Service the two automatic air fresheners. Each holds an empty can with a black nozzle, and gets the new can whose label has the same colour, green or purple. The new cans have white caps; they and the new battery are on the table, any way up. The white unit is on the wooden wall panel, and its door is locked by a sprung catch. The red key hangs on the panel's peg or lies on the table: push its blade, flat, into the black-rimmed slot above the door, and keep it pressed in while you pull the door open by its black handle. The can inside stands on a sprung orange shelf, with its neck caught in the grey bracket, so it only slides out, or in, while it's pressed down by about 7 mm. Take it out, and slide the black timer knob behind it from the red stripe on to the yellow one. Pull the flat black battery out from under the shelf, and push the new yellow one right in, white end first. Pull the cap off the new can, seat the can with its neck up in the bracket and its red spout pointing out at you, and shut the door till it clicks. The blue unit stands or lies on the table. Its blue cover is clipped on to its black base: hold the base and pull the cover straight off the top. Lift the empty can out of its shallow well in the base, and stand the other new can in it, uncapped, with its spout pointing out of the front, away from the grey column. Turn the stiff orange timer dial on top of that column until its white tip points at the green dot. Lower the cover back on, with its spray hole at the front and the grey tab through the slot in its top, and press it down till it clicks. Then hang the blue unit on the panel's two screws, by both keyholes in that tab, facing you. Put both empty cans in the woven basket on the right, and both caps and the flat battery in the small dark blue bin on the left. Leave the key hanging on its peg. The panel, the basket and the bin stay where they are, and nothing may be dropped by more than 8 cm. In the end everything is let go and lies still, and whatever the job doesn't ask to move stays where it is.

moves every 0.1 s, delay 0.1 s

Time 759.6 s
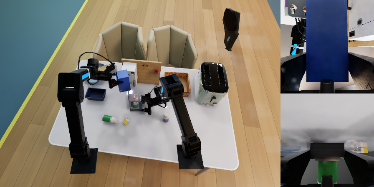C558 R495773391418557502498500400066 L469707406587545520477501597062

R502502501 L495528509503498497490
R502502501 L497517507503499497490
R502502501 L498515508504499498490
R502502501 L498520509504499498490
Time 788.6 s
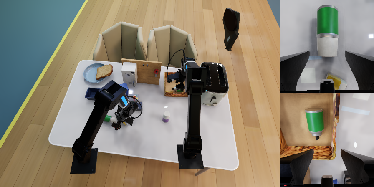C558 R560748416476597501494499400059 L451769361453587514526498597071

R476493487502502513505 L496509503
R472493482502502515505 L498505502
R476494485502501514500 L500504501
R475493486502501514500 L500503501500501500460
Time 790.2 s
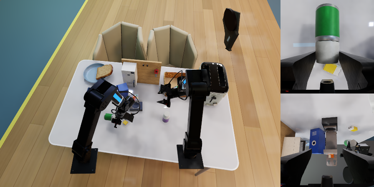C558 R524739388419557511486499401067 L457757361473596510523496597043

R473489483502502516500 L517481496497499486490
R477490486502502514500 L516483498498499487490
R481491491502501511500 L518483500499499485490
R484491492502502510500 L520480499498499482490
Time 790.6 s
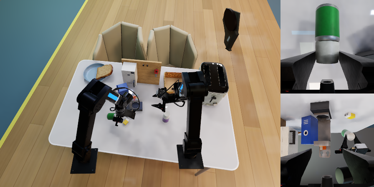C558 R516737382411543514484499401067 L462751359489599507520496598043

R483492490501501511500 L525476502498499479490
R481492489501501511500 L527477504498499479490
R482493489501501511500 L527478505497498479490
R482492489501501511500 L528478508497498478490
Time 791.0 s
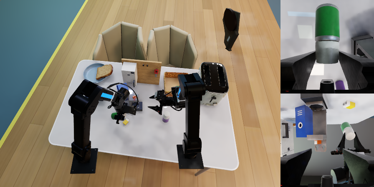C558 R510735378407532516483498401067 L469744360510599503517495598043

R482492489501502511505 L528477511498498477490
R482491488502502511505 L529477511499498477490
R489493494502502507500 L530477513499499477490
R497494502501502503500 L530476515499498476490
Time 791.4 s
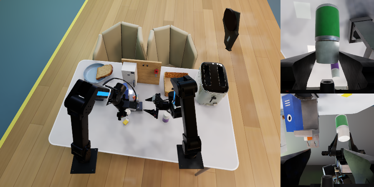C558 R503733372403520516484497401072 L477738362535594499512496599043

R501498504 L531476516499498476490
R501500502 L530477516498498476490
L528478515498498478490
L525480514499499480490
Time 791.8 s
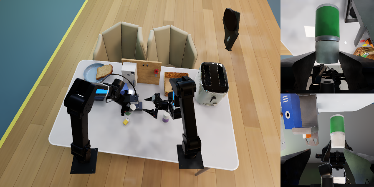C558 R503732372403518516483497401072 L487730367560580498507498600043

R500500502 L521483512499499483490
L515487508500500488490
L513487508501500489490
L513487508501500489490
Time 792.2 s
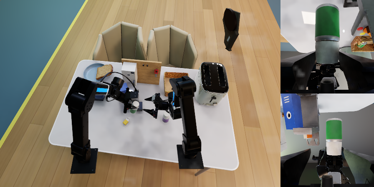C558 R503732373403518517482497402072 L492727369570572497505499600043

L513487508500500489490
L512488507500501490490
L512488507501501491490
L512488507501500491490
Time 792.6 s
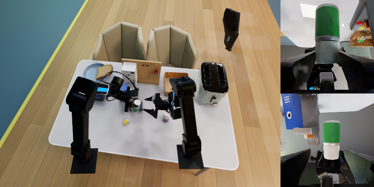C558 R503732373403518517482497402072 L494726371575566497504500600043

L512487507501500490490
L510489506501501492490
L507491504501501494490
L505492503501501496490
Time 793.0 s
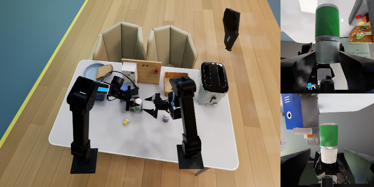C558 R503732373403518517482497402072 L496725372578563498503500600043

L505492502501502496490
L505492502501502496490
L505492502501502496490
L504495501501501497490
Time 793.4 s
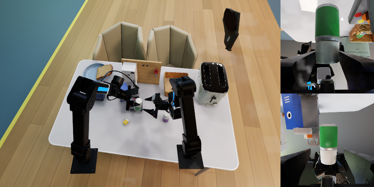C558 R503732373403518517482497402072 L496723373579561497504500600043

L502497501
L501498501
hold
hold
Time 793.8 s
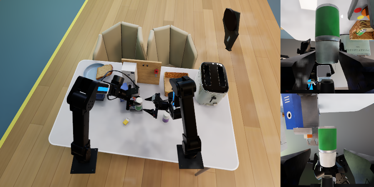C558 R503732373403518517482497402072 L497723373580560497504499600043

hold
R490503502
R481505503
R475506503500500499500
R476506504
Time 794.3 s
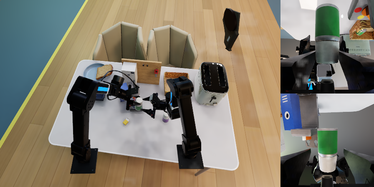C558 R497734374403518517482498402072 L497723373580560497504499600043

R484505504
R492504502499501499500
R497502501499501499460
R499502501499501499460
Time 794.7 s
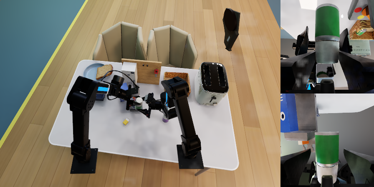C558 R492735375403519517482498402065 L497723373580560497504499600043

R500501500499500500460
R500500501500500500460
R500500500500500500460
R500500500500500500460
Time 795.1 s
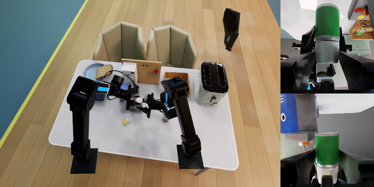C558 R492735375404520518481497402047 L497723373580560497504499600043

L501495500
L501490500
L501486500
R500502500 L502482501
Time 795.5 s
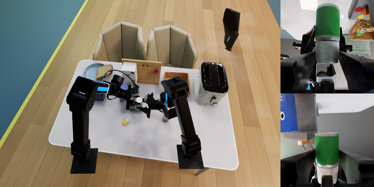C558 R492734375403518517483499402047 L496721373579561497503500600043

R501504500 L503473502
L501470501
R500497500 L485486506499498503490
R499497500 L471500512499497504490
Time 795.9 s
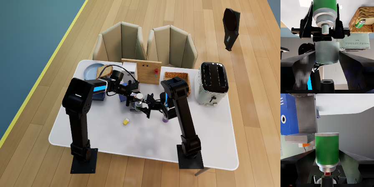C558 R492736375404521518481496402047 L497710374581558498504498600043

R499497500 L462508516499497505490
R499498499 L464510515499498505490
L465510514499499505490
L465511513499499505490
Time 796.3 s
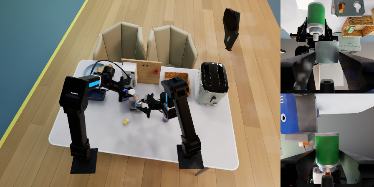C558 R492735375404520518481497402047 L483712382579562501499499600043

L477510507499499504490
L476512507499499504490
L472515511499499505490
L465517514499498506490
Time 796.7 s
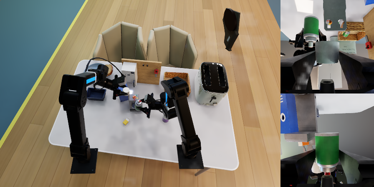C558 R492735375404520518481497402047 L474714387577563503498499600043

L475514508499499505490
L477515506499499505490
L473518509499499505490
L465522512498498506490
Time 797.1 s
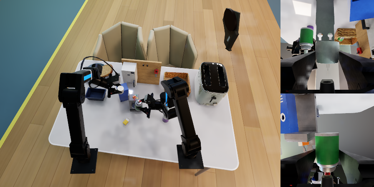C558 R492735375404520518481497402047 L465718393575565505495498600043

L474518507498499505490
L477518505498500505490
L474520508498500505490
L467524510498498506490
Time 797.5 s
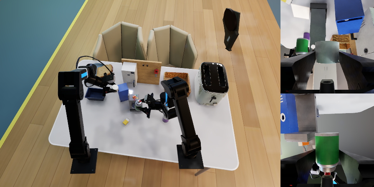C558 R492735375404520518481497402047 L455723398573568507493497600043

L475519505497498505490
L478519505497499504490
L475523507498500504490
L469527508497499505490
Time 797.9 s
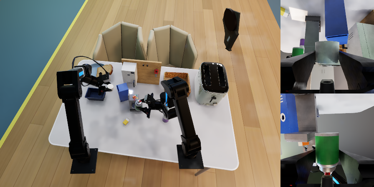C558 R492735375404520518481497402047 L446729403571569509491496600043

L476521503497499505490
L479521503497500504490
L477525506497500504490
L472530507497499505490
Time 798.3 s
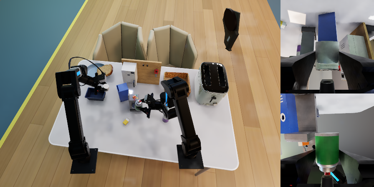C558 R492735375404520518481497402047 L438735408569571511489496599043

L478523501496499504490
L480522502497499504490
L478526505497499504490
L473532506496499505490
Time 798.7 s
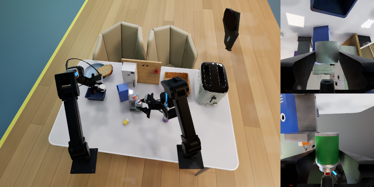C558 R492735375404520518481497402047 L430742413567573513487495599043

L479525500496499504490
L484527498496500505490
L485533501496500506490
L490540497495500507490
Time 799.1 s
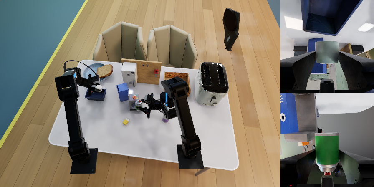C558 R492735375404520518481497402047 L423749416564576514485495599043

L495540493495500507490
L497531494496500507490
L499524495496500506490
L500517494496501504490
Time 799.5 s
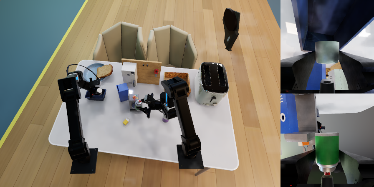C558 R492735375404520518481497402047 L421761416559580513485495599043

L499513494497500503490
L499510494497500503514
L498508493497500502512
L498506494497500502510
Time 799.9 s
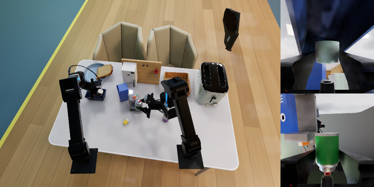C558 R492735375404520518481497402047 L421763416558580512485495599053

L499506494497500502500
L498506494497500502500
L499506494497500502500
L500494495498501499500
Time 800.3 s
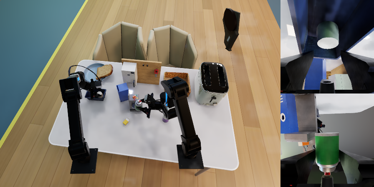C558 R492735375404520518481497402047 L421763416557581512485496599054

L500485496499501497500
L501479499500500496500
L500482503502500497500
L501486502502500497500
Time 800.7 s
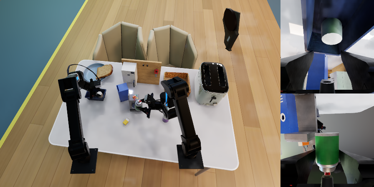C558 R492735375404520518481497402047 L421759415559580510485499599054

L501488500501500497500
L500486501501500497500
L500486502501501497500
L501487501502501497500
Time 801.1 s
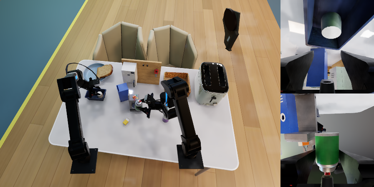C558 R492735375404520518481497402047 L421755415561579510485499599054

L501488501502500497500
L500489501
L500490502
L501493501
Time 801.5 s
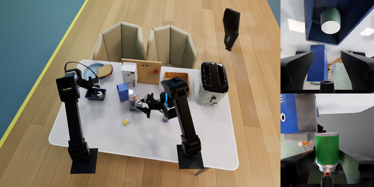C558 R492735375404520518481497402047 L421753415562578511485498599054

L501496500
L501496500
L501496501
L500496502
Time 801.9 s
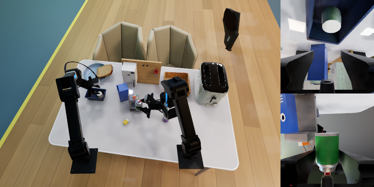C558 R492735375404520518481497402047 L421752414562577510485499599054

L500497502
L500498501
hold
hold
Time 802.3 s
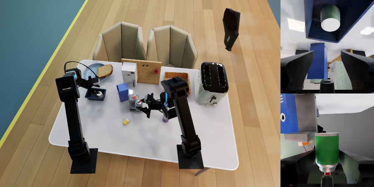C558 R492735375404520518481497402047 L421752415563577511485498599054

hold
hold
R490508493500500499490
R480516486500500498490
R473521482500501497490
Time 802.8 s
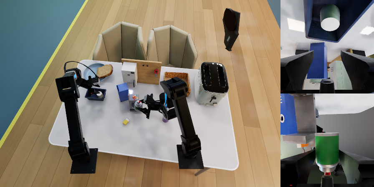C558 R489738372404521517482497402047 L421752415563577511485498599054

R483513491
R484512494501502498490
R479515492501502498490
R473520485500502497490
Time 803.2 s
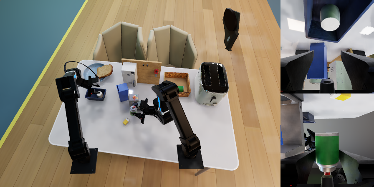C558 R481745367404524517482498402047 L421752415563577511485498599054

R483512491
R483511497
R477514497501503499490
R471519490
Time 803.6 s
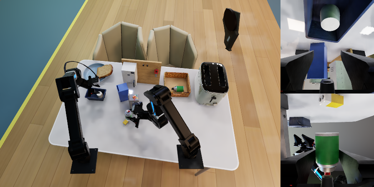C558 R473749364405526517481498402047 L421752415563577511485498599054

R469518492501501498490
R469518498501502498490
R471516501
R481513500
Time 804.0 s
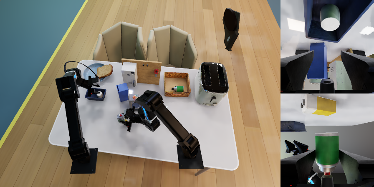C558 R459757360405527517482500402047 L421752415563577511485498599054

R487514501
R489514502
R490514501
R491511501
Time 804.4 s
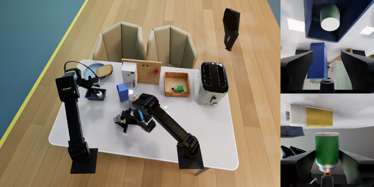C558 R454762360406528517482499402047 L421752415563577511485498599054

R493508502
R497508502
R500508502
R501509502
